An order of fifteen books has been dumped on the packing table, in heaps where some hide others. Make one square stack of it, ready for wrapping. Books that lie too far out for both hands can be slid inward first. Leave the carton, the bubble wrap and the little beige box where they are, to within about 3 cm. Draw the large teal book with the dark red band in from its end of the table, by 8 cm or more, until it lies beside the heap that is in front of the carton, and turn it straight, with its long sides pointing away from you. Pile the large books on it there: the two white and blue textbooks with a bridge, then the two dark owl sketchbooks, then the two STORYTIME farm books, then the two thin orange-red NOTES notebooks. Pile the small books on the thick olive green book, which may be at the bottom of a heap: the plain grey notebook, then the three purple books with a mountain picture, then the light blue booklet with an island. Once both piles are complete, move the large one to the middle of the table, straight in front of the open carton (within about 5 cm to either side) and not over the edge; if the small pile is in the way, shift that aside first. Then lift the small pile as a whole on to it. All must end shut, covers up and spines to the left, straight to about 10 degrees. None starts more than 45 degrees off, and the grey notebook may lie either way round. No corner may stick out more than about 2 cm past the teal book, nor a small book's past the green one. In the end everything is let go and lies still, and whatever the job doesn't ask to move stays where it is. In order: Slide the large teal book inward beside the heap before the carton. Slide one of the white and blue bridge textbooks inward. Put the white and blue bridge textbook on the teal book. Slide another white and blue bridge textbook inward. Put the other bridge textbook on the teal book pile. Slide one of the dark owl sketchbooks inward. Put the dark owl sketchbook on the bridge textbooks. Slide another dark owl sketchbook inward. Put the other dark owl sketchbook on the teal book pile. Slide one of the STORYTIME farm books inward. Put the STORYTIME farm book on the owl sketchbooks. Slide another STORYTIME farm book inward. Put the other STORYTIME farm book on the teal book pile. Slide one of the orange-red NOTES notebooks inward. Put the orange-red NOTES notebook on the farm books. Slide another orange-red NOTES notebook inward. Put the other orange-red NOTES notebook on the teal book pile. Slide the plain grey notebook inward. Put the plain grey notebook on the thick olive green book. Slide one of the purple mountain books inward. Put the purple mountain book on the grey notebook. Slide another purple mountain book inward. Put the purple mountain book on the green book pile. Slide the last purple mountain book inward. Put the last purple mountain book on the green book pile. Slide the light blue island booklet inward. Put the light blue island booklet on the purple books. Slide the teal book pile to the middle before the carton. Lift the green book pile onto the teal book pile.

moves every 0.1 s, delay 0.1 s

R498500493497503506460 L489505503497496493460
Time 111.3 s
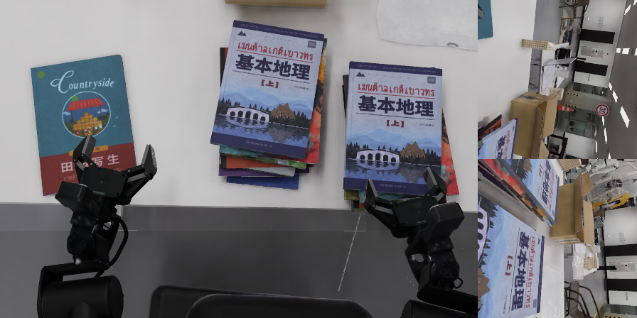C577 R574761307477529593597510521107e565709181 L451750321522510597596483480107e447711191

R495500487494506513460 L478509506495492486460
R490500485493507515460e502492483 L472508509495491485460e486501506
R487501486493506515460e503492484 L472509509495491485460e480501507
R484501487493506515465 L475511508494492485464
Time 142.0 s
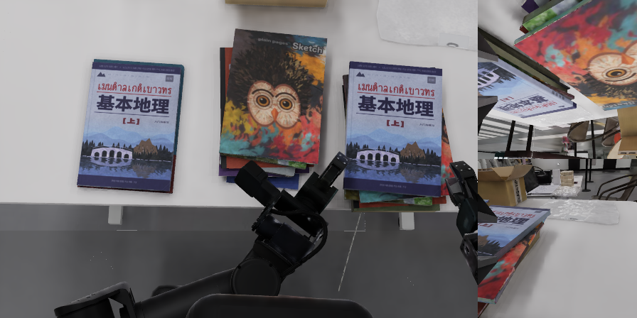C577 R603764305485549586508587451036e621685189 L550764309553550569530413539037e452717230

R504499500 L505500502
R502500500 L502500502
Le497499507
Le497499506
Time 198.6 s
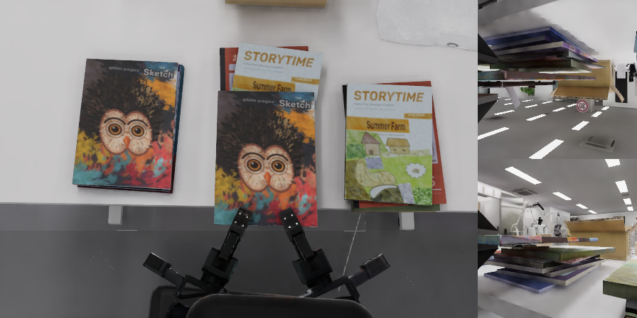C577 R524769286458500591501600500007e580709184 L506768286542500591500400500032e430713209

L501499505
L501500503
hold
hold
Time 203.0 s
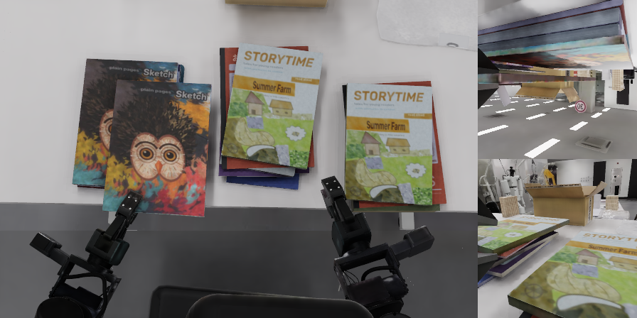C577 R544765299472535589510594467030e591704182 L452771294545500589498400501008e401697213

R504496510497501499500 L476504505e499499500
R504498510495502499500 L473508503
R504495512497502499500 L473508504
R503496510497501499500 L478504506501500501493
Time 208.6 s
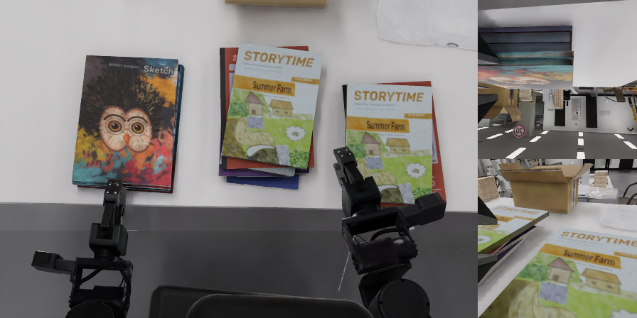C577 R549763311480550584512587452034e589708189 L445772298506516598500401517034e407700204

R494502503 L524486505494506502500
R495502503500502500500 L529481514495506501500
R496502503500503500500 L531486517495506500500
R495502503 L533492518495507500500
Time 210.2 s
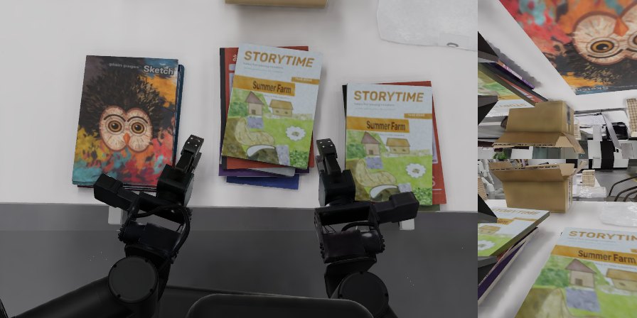C577 R542765316488550586506587451036e580712194 L483766317530544584515410542036e412706223

R498501502 L512498516498503501500
R498500501500501500500 L510497513499502500500e507504507
R499500501 L509498509e506503504
L504498509499501500500
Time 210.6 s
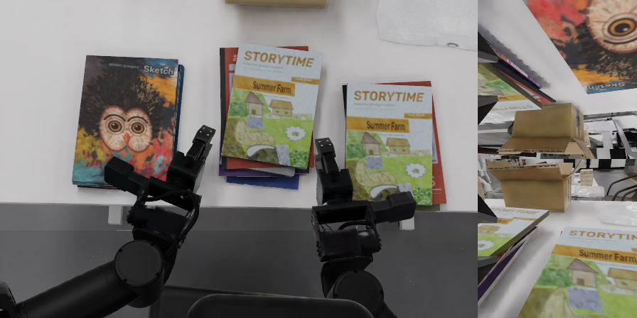C577 R541765316490550586506587451036e581712196 L488766322533548581518412544036e414707227

R500501501e505500506 L504499508
R500501501e506500507 L505498507499502500500
L506499506
R500500501500501499500 L505499507
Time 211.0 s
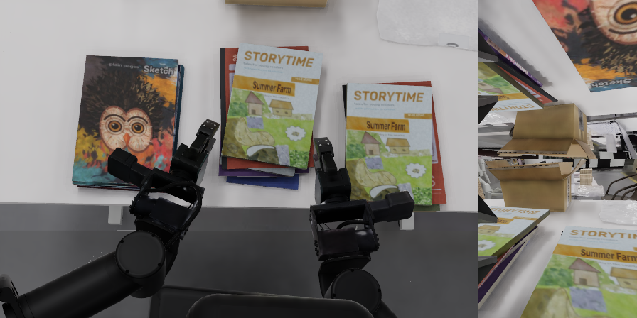C577 R541765316490550586506587450036e581712197 L489766325535549580519413546036e415707229

L504500504
L502499501
Re504500504
Re504500504
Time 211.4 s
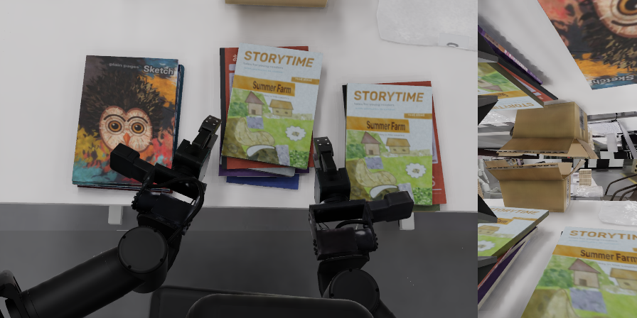C577 R541765317491550586506587450036e581713198 L490765326535549580519413545036e416707230

hold
hold
hold
hold
hold
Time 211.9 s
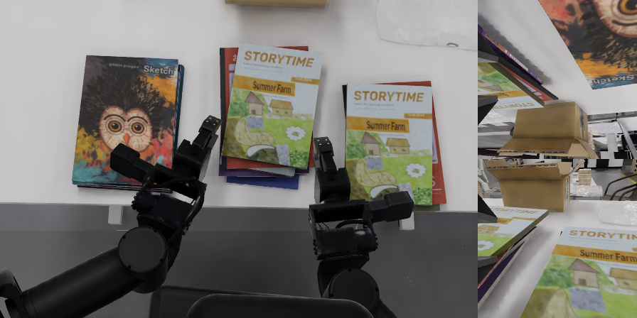C577 R541765317491550586506587450036e582712198 L490765326535549580519413545036e416707230

hold
hold
R501511501 L500511499
R501523502 L500523498
R496516502 L504517497
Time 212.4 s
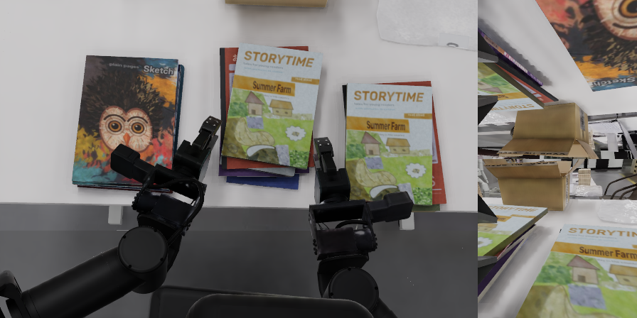C577 R541768317491550586506587451036e581713199 L490768326535549580519413545036e416708230

R492503502 L508505498
R489498502 L511499499
R489500501 L510500499
R492500497e504500505 L507500496
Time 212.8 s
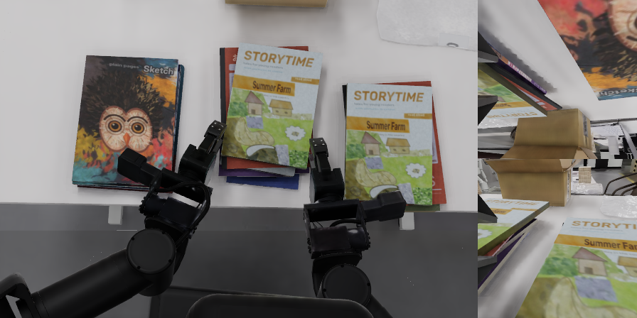C577 R540771318492550586506587450036e580713200 L493771325534549580519413545036e419709230

R493499493500498501500e510498502 L507500491499500500500
R495499485500494501500 L509500479499498499500
R498499479500494501500 L511501468499497499500
R499500474500494501500 L513502463499497499500
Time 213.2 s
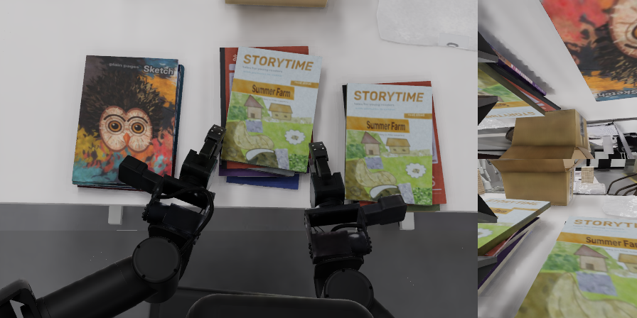C577 R540771315490550586507587451036e583712200 L493770321531549581519413546036e420710227

R498500473500494501500 L512502463499496498500e511505472
R499500473499494501500 L512502463499496498500e512505470
R498500474499493501500 L511502464499496498500
R497500478500494501500 L511501470499497498500
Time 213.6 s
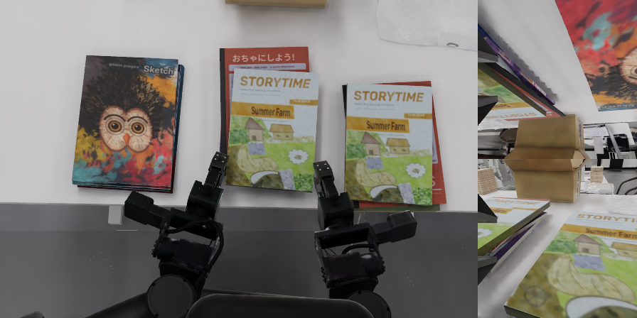C577 R541771306485550585511587451036e590709194 L494771310526549583516413547036e423711218

R497500481500496501500 L511501474499498499500
R495500488499497501500 L509500484
R494500494 L508500492
R501499497 L499499496
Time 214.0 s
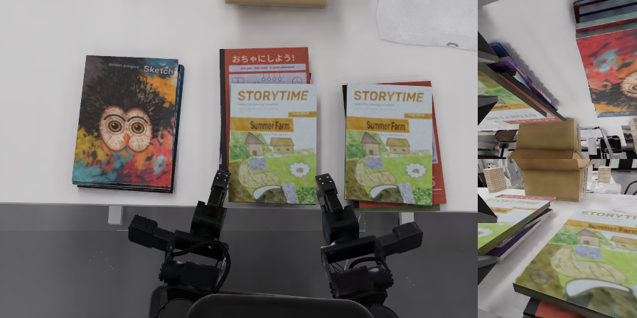C577 R542771300481550585513587452036e594706191 L495771301522550584514413548036e425712212

R509498497 L491498496
R507492505500501501500 L491501496507501497500
R503486513500504500500e491504498 L493505496515500496500
R497485519501505501500e484508502 L496511491515499497500
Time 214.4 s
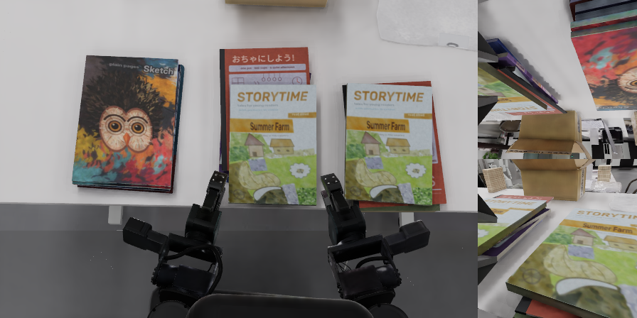C577 R545769301480550584513586451036e596705191 L493770300526541587510409540036e423711210

R496489521500506501500 L498511491515499497500
R497493524500505500500 L498510492515499497500
R496493525501505501500 L497511493515499497500
R497495525500505500500 L497510494516499497500
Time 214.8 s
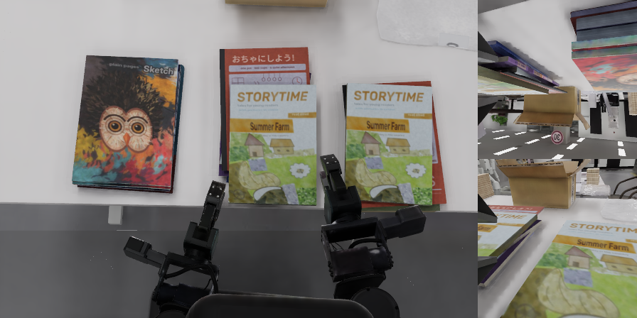C577 R544765309486550586508587451036e590709194 L493772297527517595504401517036e429712207

R497496525500505500500 L497510494516499497500
R498496516 L513507499508500498500
R498498505 L527504504
L532498505
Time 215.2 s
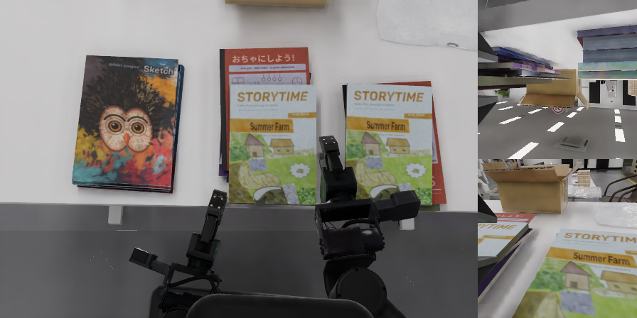C577 R543764317491550586506587451036e585712199 L496775296527500596499400500036e437715207

L520500502
L516500501
L516500501
L517500502
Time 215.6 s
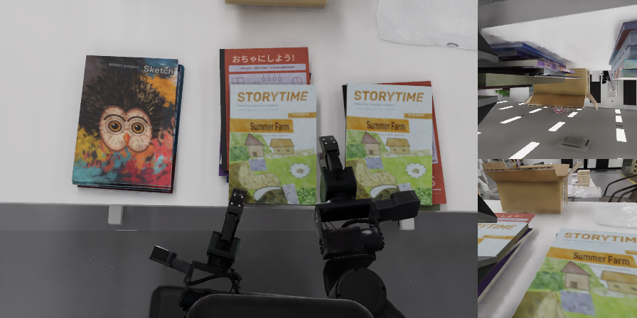C577 R543764317491550586506587451036e585712199 L504775296527500596499400500036e444716209

L513500502
L510500501
L509500501
L508500501
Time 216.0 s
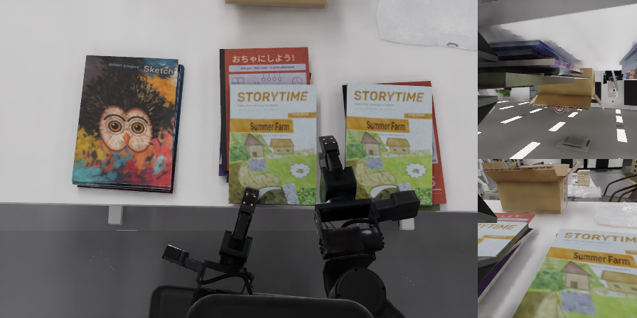C577 R543764317491550586506587450036e585712199 L509775297527500596499400500036e449717210

L508499501e504501510
L508499500e503501511
L508498501
L504500501
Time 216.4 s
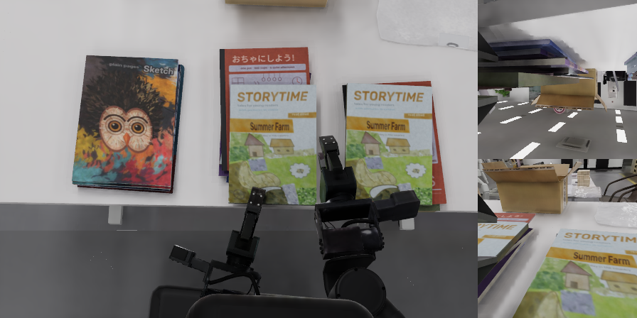C577 R543764317491550586506587450036e585712199 L512775297527500596499400501036e450717212

hold
hold
hold
hold
L500500500500499500464
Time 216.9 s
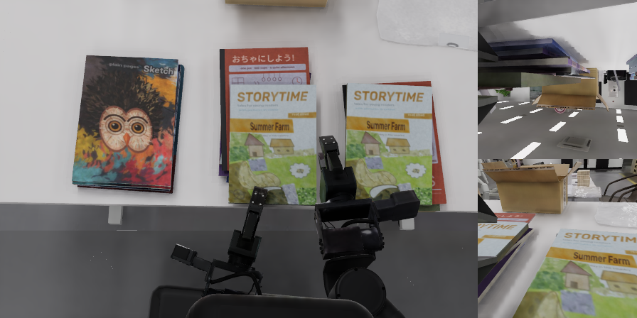C577 R543764317491550586506587450036e585712199 L513775297527500596499400500036e451717213

L500500500500499500464
L500500500500500500477
L499501500500500500489
L499500500500500500489
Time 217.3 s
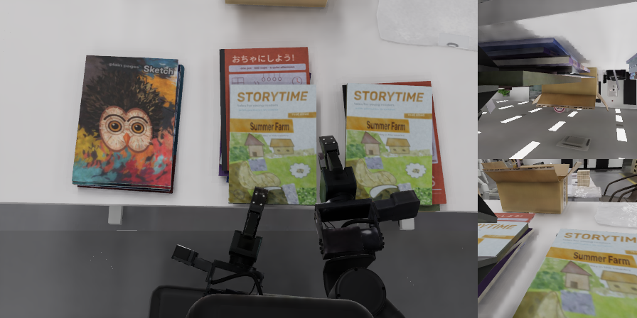C577 R543764317491550586506587450036e585712199 L513775297527500596499400500012e452717213

L499500500500500500489
L499499500
L499498500
L485485491
L472471483
L466476484
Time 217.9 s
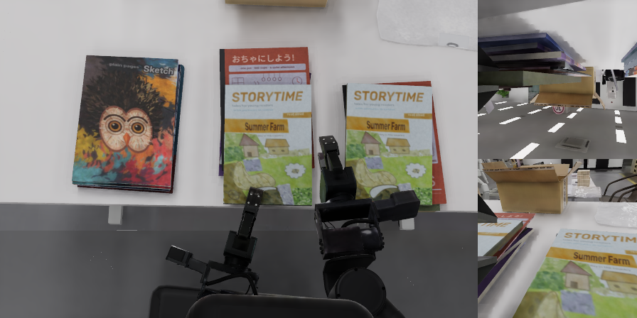C577 R543764317491550586506587450036e585712199 L509772295527501596499400501012e446716211

L467485490501502500490
L465489495e463490495
L478492499
L480493500
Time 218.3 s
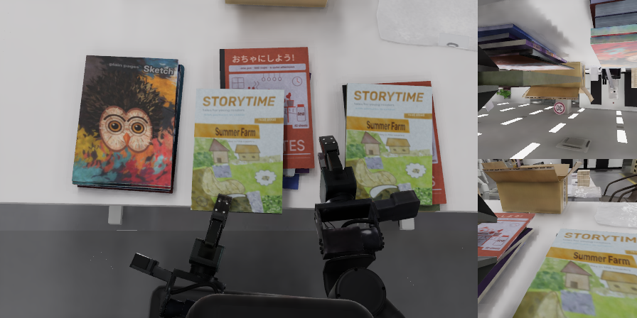C577 R543764317491550586506587450036e585712199 L495767292528502596500400502012e429712207

L472493500
L462495501
L478495501
L479495501502501500490
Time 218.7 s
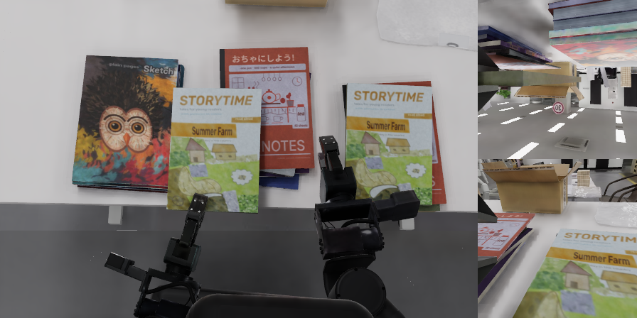C577 R543764317491550586506587450036e585712199 L484766292528501596500400501012e420709206

L472495501
L461497503
L478496503
L479497502501501500490e489492495
